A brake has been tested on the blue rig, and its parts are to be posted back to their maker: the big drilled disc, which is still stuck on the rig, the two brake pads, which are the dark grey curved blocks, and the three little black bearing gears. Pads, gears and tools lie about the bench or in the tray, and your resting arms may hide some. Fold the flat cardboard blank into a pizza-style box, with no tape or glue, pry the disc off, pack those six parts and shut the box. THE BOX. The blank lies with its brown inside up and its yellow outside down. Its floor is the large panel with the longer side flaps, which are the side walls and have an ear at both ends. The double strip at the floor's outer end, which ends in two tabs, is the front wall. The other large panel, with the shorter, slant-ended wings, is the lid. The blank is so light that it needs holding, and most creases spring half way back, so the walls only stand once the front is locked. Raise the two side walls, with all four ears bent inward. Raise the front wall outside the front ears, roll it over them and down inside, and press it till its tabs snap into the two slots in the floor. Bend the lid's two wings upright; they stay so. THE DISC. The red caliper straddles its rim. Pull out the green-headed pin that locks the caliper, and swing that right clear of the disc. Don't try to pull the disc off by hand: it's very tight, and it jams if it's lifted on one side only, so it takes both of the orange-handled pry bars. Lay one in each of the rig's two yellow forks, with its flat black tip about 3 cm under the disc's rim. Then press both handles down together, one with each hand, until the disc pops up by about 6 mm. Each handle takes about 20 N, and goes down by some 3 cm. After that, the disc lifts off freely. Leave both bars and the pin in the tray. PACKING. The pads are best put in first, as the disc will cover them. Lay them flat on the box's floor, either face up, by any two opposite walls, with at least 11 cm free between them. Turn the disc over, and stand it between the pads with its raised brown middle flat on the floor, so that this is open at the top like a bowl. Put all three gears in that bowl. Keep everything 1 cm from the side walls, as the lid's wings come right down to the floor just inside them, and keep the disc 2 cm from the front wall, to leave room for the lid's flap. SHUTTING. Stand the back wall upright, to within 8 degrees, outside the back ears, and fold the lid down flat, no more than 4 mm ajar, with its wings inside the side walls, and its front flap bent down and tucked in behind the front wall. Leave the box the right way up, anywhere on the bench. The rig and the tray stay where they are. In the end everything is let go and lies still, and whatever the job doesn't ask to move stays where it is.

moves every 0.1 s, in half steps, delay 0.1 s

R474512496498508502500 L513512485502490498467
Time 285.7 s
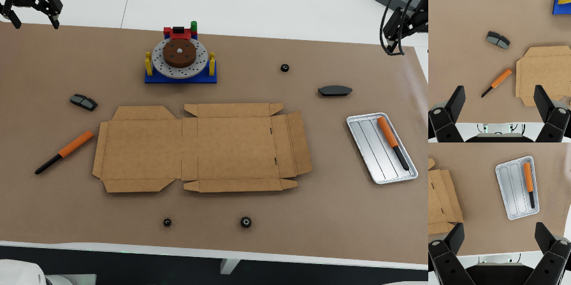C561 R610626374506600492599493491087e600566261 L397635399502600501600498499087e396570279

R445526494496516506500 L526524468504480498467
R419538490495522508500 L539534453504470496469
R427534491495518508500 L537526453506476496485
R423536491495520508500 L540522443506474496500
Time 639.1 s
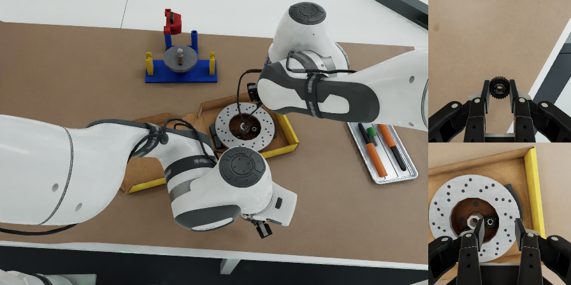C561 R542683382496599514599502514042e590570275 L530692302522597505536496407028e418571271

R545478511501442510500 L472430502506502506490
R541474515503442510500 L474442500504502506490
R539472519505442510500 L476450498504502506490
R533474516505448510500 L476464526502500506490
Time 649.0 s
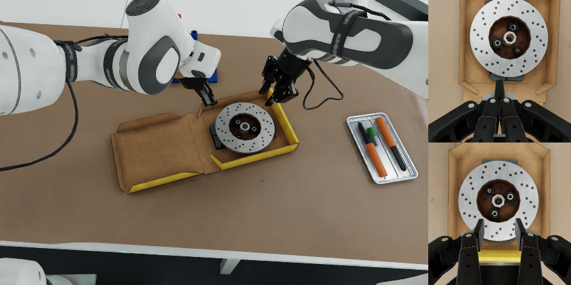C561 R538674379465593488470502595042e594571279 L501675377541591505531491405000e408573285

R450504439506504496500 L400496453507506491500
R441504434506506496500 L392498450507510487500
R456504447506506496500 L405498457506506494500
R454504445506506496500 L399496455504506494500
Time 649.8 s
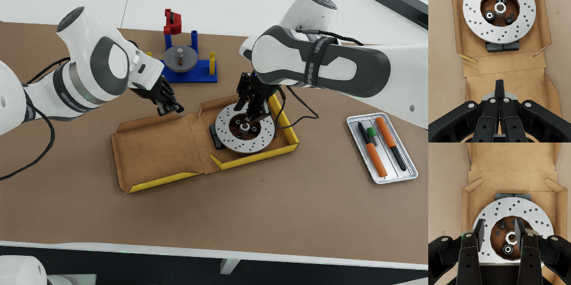C561 R518676364466593487470502595042e590569272 L477675370553585502515493401000e407569267

R452504443506506498500 L412488450501508486500
R443504436506506498500 L402488447503512482500
R458504449506504498500 L421488454503506486500
R458504447506504496500 L419486454503506484500
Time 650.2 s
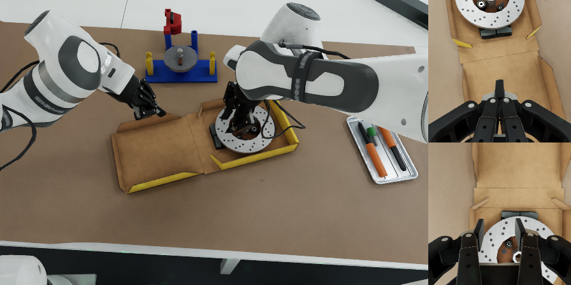C561 R511676358465593488470502595042e588569270 L467675366558582499509492401000e406568263

R454504445506504496500 L420484450503508484500
R444504440506506498500 L410484446503512480500
R458504451506504498500 L427484455503506484500
R456506449506504498500 L426488453503506482500
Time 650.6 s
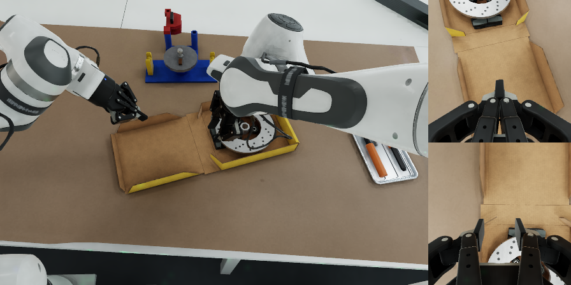C561 R502677351466593487470502595042e586569269 L456675363563578495501492400000e404568260

R454506447506504498500 L428490447505508480500
R446506442506506498500 L420494440504512478500
R459506453506504498500 L436492448503506482500
R459518455506504498500 L436500444503508482500
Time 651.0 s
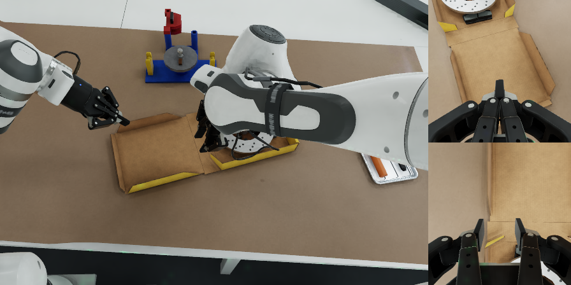C561 R492678342466593487470502596042e585569267 L443675358569571491493494400000e402567260

R459532461506504498500 L437506438503512482500
R455544461506504496500 L431514431505514480500
R462542469506502496500 L442512442503510484500
R469552480506502496500 L450516445501508484500
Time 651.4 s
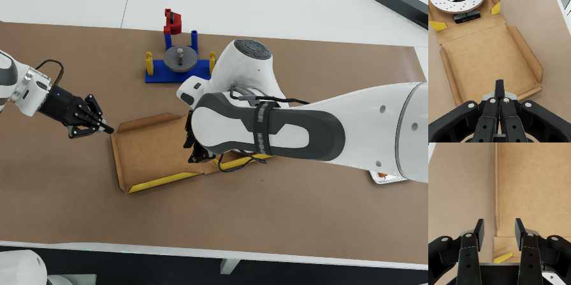C561 R487680337465593488472502596042e583569267 L435676353573567487486497401000e400567260

R477556492506502498500 L462520449501508486500
R482556495 L468522450499510486500
R484554495 L471522456499508488500
R484546495 L475518462499506488500
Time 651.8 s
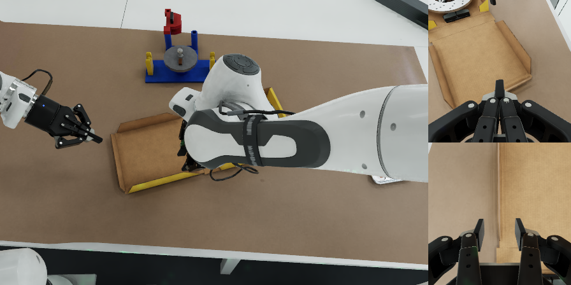C561 R483686335466593489472501596042e582570271 L429679347576563485481499402000e399567261

R488532497 L482510471499504490500
R490526497 L486508471497504490500
R490522499506500498500 L488506473497502492500
R490522499506500498500 L486506473499502490500
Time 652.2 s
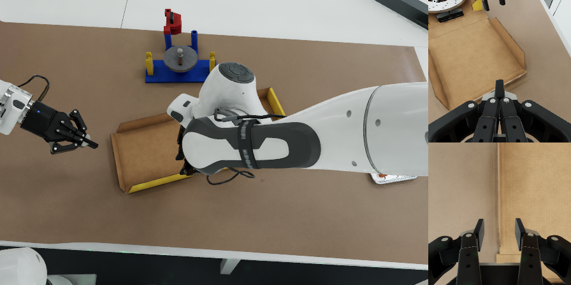C561 R482691335466593488472502596042e581572274 L427681345577561482478499402000e397567263

R490524497506500498500 L484508471499502490500
R488526499 L484508471499502490500
R490524499 L486508471497502492500
R492518499 L492504476497502492500
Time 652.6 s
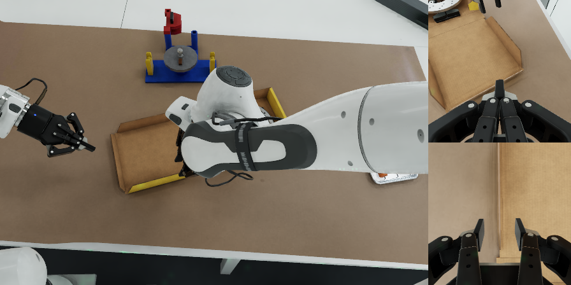C561 R481693334466593488472502596042e580573276 L424683343578560481476500403000e396568264

R494514500 L496500478498500494500
R494508500 L499498482500500494500
R494506502506500498500 L497498482
R494506502506500498500 L497498482
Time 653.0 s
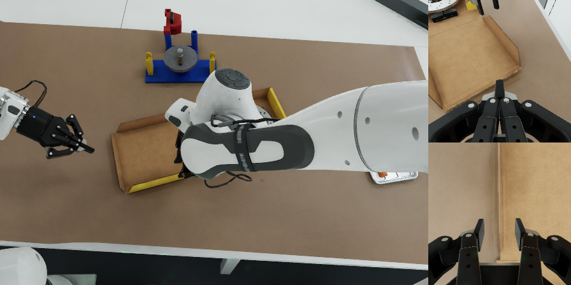C561 R481694334466593488472502596042e580573277 L424683342578559480476500403000e396568265

R494506502 L497498482
R494506500 L497498484
R496504498 L499498490
R498504498 L500498494
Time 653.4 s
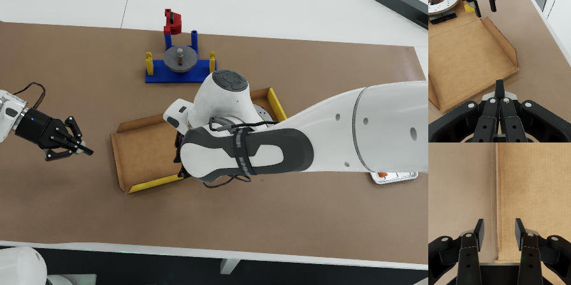C561 R480695334467594490472500596042e579573277 L424683341579558480475500403000e396568265

L502496498
L502496500
L502496500
R504500500 L502496500
R504500500 L502496500
R504500500 L502496500
L502496500
L502496500
L502496500
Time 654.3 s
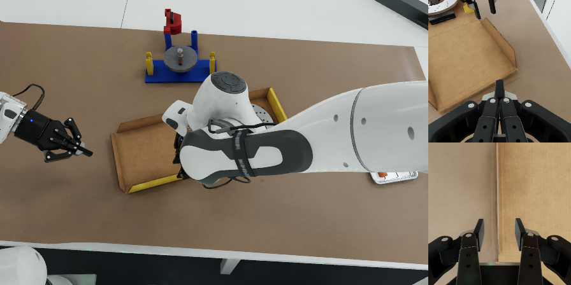C561 R480695334467594490472500596042e579573277 L424683340580557480476500403000e396568265

L502496500
hold
hold
hold
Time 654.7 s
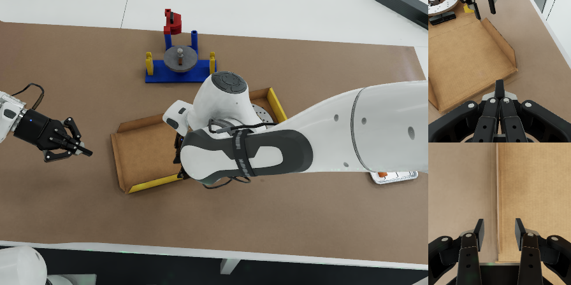C561 R480695334467594490472500596042e579573277 L424683340579557480476501403000e396567264

hold
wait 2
R496520496
R490540495
R485556493
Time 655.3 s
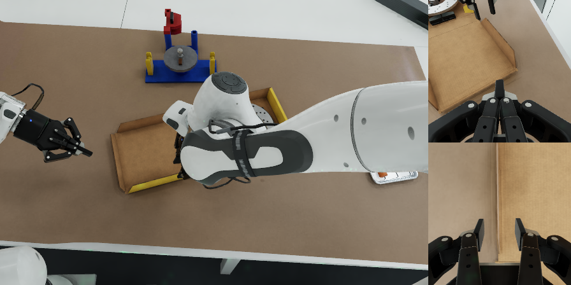C561 R480696334467594491472499596042e579574278 L424683340579557480476501403000e396567264

R477564490498498500500
R477550492
R480534495
R484518501
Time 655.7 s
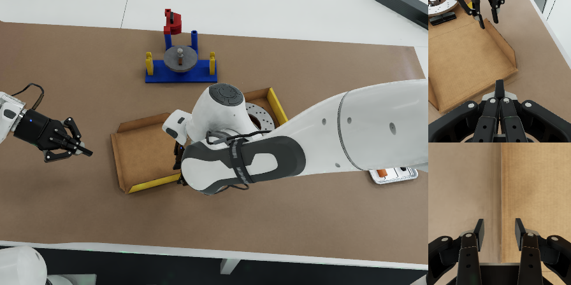C561 R479703333467594491471499596042e578576281 L424683340580557481476501403000e396567264

R486506505
R486502505
R486502505
R488504505500500500460
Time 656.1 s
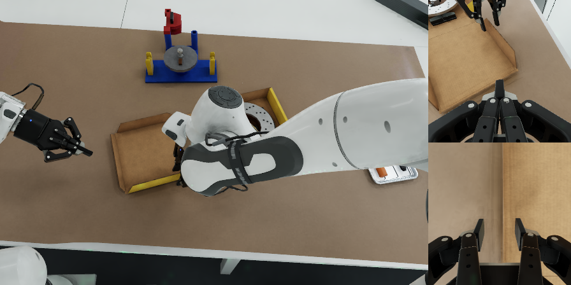C561 R479704332467594491471499596042e577576282 L424683340580557481476501403000e396567264

R492506505498500500460
R496506504498500500460
R498504502498500500476
R500502502498500500492
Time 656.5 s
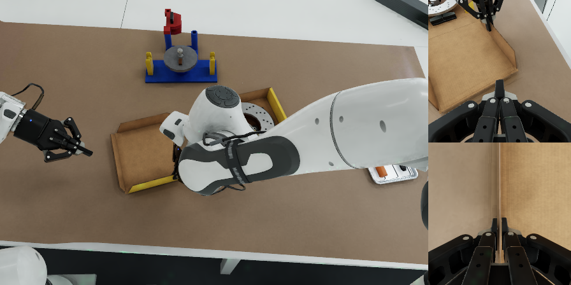C561 R477704333467594491471500596005e577577283 L424683340580557481476501403000e396567264

hold
hold
hold
hold
hold
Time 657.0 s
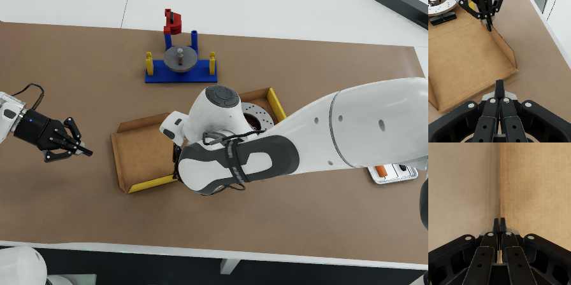C561 R477704333467594490472500596004e577577283 L424683340580557481476501403000e396567264

hold
hold
R504486502497500510496
R506472502495500520496
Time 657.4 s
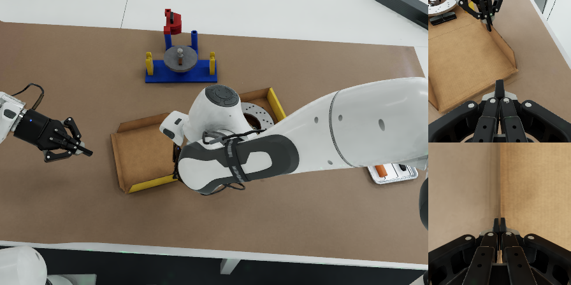C561 R477704333467594490472500596004e577577284 L424683340580557481476501403000e396567264

R512458503492500531496
R516450501492498535496
R522448498496498534496
R528446496498498532496
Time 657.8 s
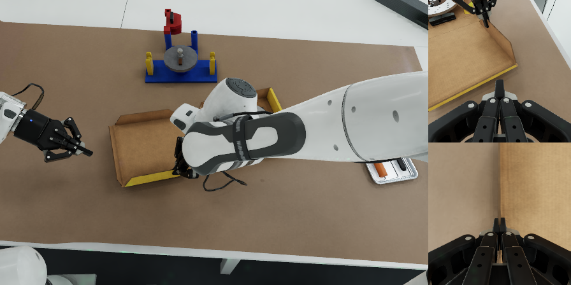C561 R477700335454587484473503596004e581577285 L424683340580557481476501403000e396567264

R534446494498498530496
R539446491498498528496
R545448491500498528496
R548450493500498528496
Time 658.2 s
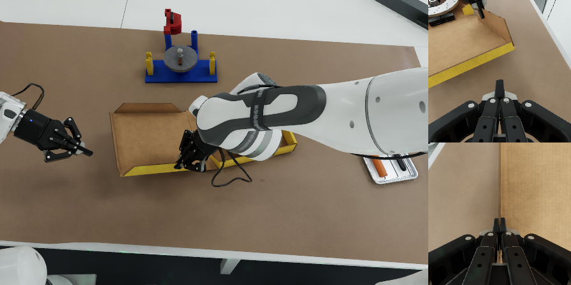C561 R479694336438576480473503596004e587575284 L424683340580557481476501403000e396567264

R548454493500498526496 L523502508
R548458493500498524496 L547502515
R539472489503498514496 L566502519
R531484488506500506496 L574506523
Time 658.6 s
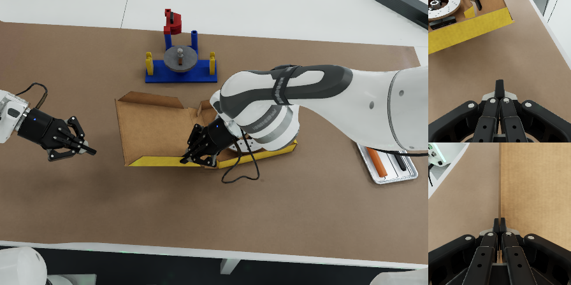C561 R483687337427564476472503596004e591573282 L428682341580556480476500403000e397567264

R523492486508500499496 L574508525
R521496484508500497496 L568510525500498504500
R521496484508500495496 L548510521
R521496484508500495496 L537510519
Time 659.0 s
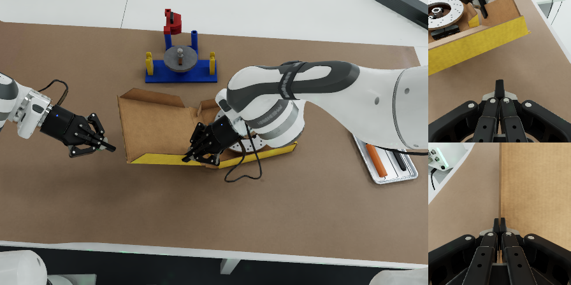C561 R484686338425562476471503596004e591573282 L440682343580556480476500403000e398568264

R521496484508500495496 L531508520
R517498487508500495496 L530508522
R513498489506500496496 L529508520
R510498493 L521510519
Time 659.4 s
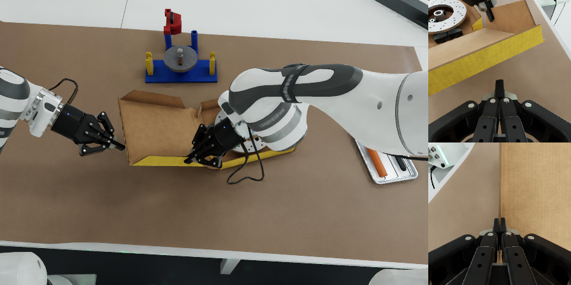C561 R485686336425563478471500596004e591572278 L445682344580557480476500403000e399568264

R504498500 L517510519
R500498504 L515510519
R496498506 L515510519
R496498506 L517510519
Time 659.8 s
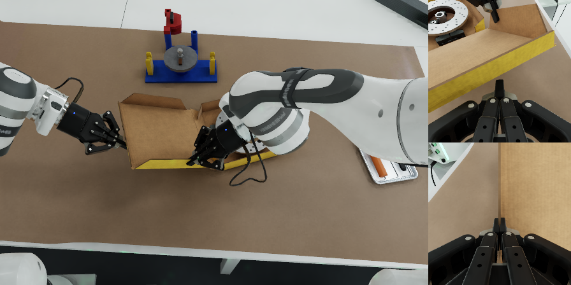C561 R487686335427565479471499596004e590570275 L448682345580557480476500403000e399568265

R496498506 L519510519
R494498506 L513510517
R494498506 L507510516
R494500506 L505510514
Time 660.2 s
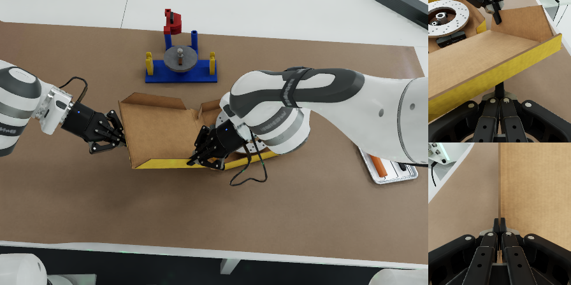C561 R487686335427564478471499596004e590570275 L450682346580557480476500403000e400568266

R494500506 L503508514
R494500506 L503508512
R494500506 L503504508
R494500504 L502502506
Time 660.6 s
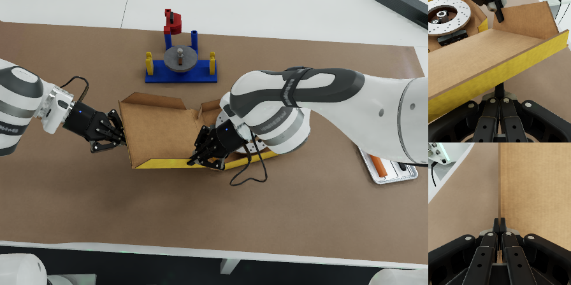C561 R487686335427564478471499596004e590570275 L450683347580557481477500403000e399568267

R494500504
R494500504
R494500504
R494500502
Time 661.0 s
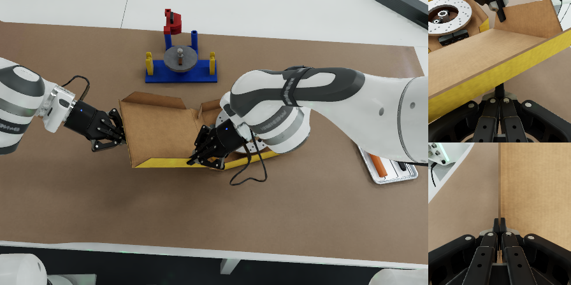C561 R487686335426564478471499596004e590571276 L451683348580557481477500403000e399568268

R496500502
hold
hold
hold
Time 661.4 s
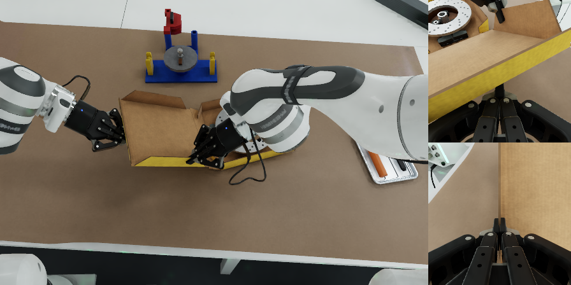C561 R486686336426563478472500596004e590571277 L451683348580557481477500403000e399568268

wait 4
L498500496
L498500496
L498500496
L498498496
R500500498500500498526 L498498496
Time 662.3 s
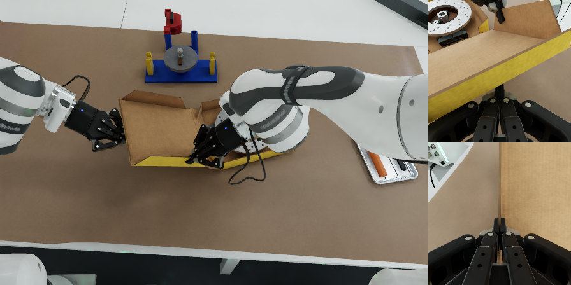C561 R486686336426564478471499596004e590571277 L451683348580558481477500403000e399568268

R500500498500500498526
R500500498498500500526
R506504498498500498513
R512508497
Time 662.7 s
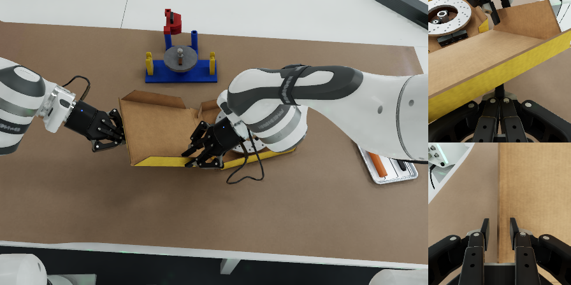C561 R485685336426564478471499596029e590571276 L451683348580557481477500403000e399568268

R512508497
R510508497
R508506493
R506506494
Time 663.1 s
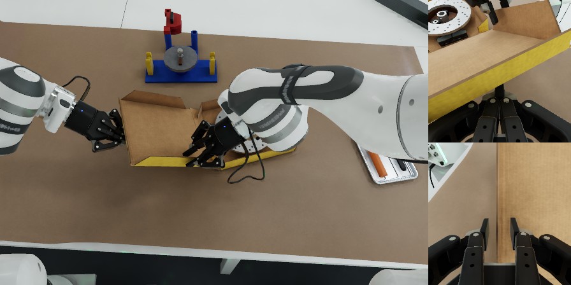C561 R486685336426564478472499596029e590571277 L451683348580557481477500403000e399568268

R504504494
hold
R520480505
R541460513
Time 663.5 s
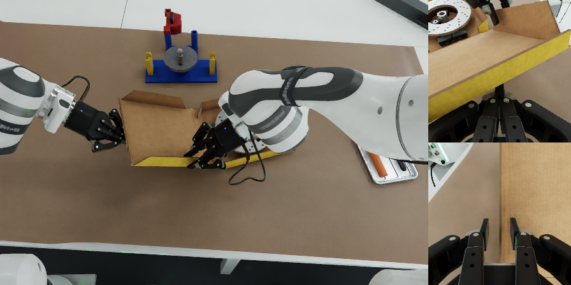C561 R486686336427564478471500596029e590571276 L451683347579558481477500403000e399568267

R564444522
R580430528
R564442522506502498500
R568456523507500491540 L510484503
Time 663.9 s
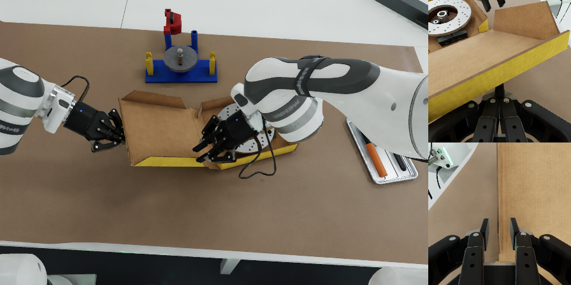C561 R493680339425562476471502596029e590569272 L450683347579558481477500403000e399568267

R572470525509500489540 L521468507
R574480527507500487540 L527458510
R583486536505500488540 L533450514
R585492542505500486530 L539448515
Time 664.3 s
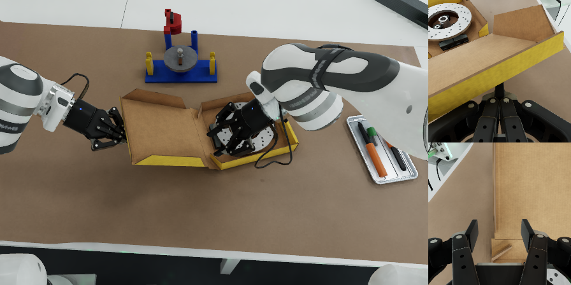C561 R503677344428566478471500596063e589568266 L452680347580557481476501403000e400568265

R584492548505500486517 L545448517
R557488538503502492500 L537462513
R555486538503500492500 L539466515
R557488542503500492500 L543466515
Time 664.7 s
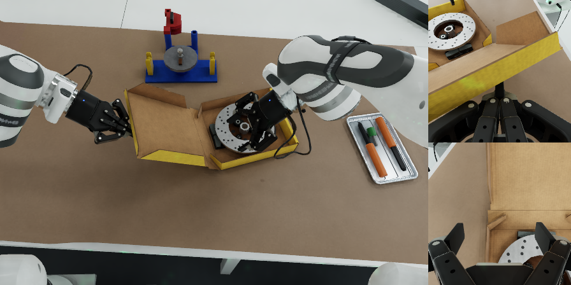C561 R515678350433571480472500596087e591567267 L455673349580557481476502403000e401567261

R568490549505500490500 L549462519
R549488541504500494500 L543470515
R551490542502500494500 L543468515
R555494546502498494500 L545466517
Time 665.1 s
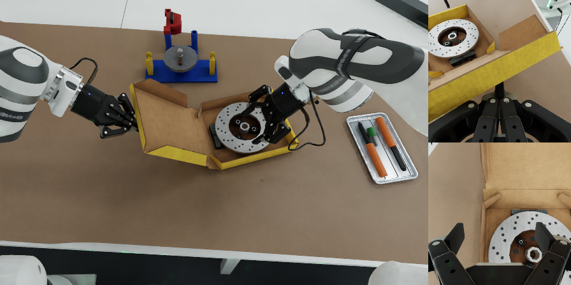C561 R526678356438577483472499596087e593568267 L460668350580557481476502403000e402567260

R564496556501498492500 L549460519
R545494545 L541468515
R546496549500500498500 L545472515
R550498553500498498500 L547476517
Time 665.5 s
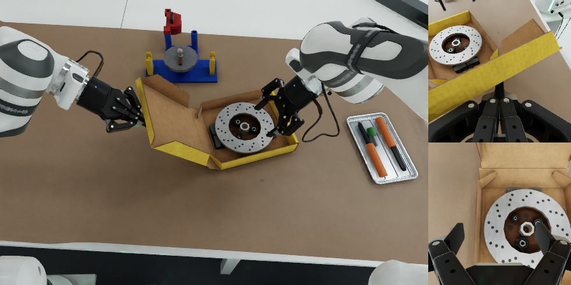C561 R535679362443581484472499596087e594568269 L464664351580557481476502403000e402567259

R562498558502498494500 L553476518
R543494547 L545482517
R546494549500500498500 L550488521
R550496553500498496500 L556492524
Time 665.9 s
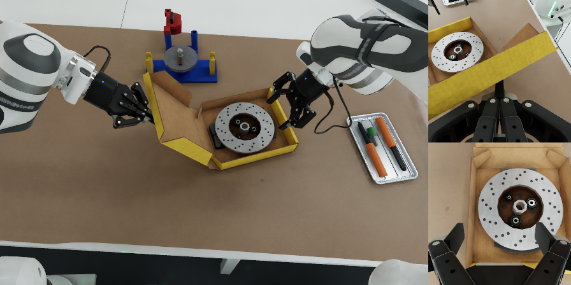C561 R545680368447583485472499596087e598569273 L469661352580557481475502403000e403567259

R562498558502498494500 L564494530
R543496547 L554500528
R548496551500500498500 L558502532
R552498552502500494500 L561504536496496500500
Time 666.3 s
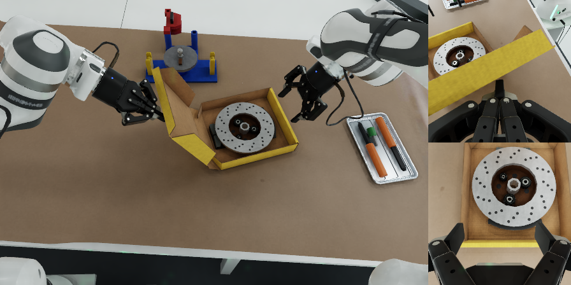C561 R554680375451586486472499596087e601570277 L474659353580557481475502403000e403567259

R562498560501498492500 L569504539494496500500
R543496547 L561508536494496500500
R544506549500498498500 L567514537494498500500
R548520551502500496500 L571520541494498500500
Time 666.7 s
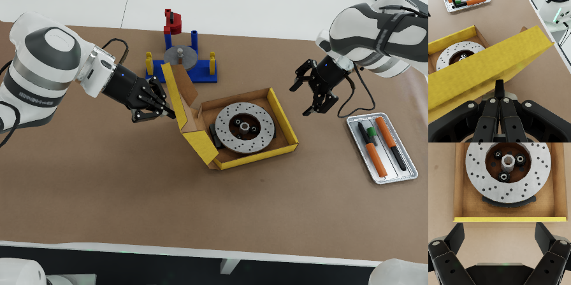C561 R564681381456589488472500596087e604572280 L480657354580558481476502403000e404568260

R541522545 L569520539494498500500
R525544540502500498500 L579528543494496498500
R506566534 L587534544494496498500
R494556528 L573532541494496498500
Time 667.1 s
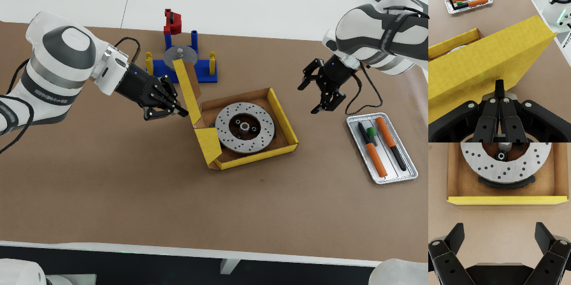C561 R571686385460591487472501596087e607574285 L487659356579558482476503403000e404568265

R486556523 L577538541494498500500
R483550517 L581542542494498500500
R485532517 L587554544494496502500
R487518515 L589562542494496504500
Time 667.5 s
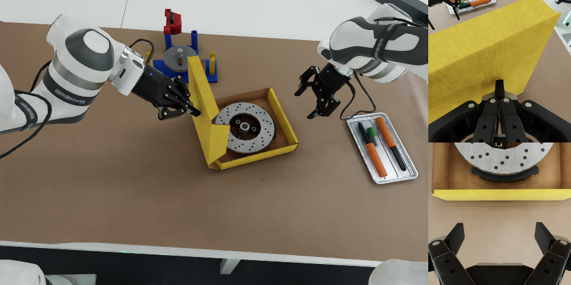C561 R571694386459590487472501596087e610577289 L494663359579558482476503403000e405569271

R491506513 L575554535494498502500
R493500513 L569550533494498502500
R493498515 L560546532
R493498511 L556546532496498504500
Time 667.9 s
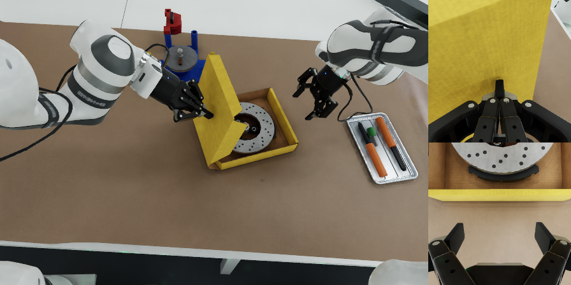C561 R570696387459590487472501596087e610578291 L502668361579559482476502403000e406571279

R495500508 L554542528
R498500506 L550540527
R500500504 L546538525496498504500
L542536523496498506500
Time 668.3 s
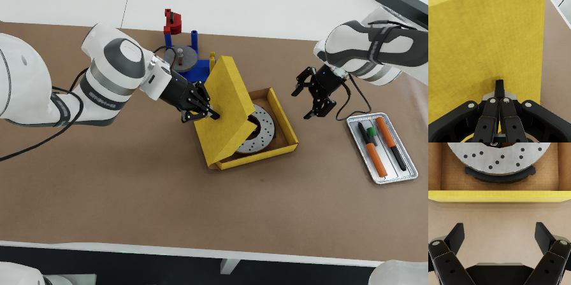C561 R569696387459591488472500596087e610578291 L506672363579559482476502403000e407572283

L540536521496498506500
L539534519496500506500
L539534519496500506500
L535532520
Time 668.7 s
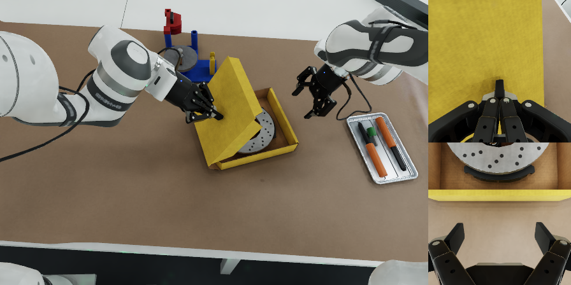C561 R569696388459591489472499596087e610578291 L508674364578560482477502403000e408573286

L531528518
L527526516
L525524516
L523524516
